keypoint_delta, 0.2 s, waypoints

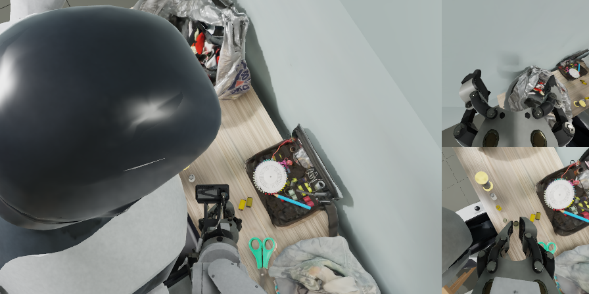R -1 1124 147, 0 74 67, 100 -2 1, 12. L -90 875 658, 95 30 8, 9 -1 -100, 121. Camera 1204, 0 97 25, 100 0 0

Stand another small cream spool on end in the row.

R495543457501450541488451541
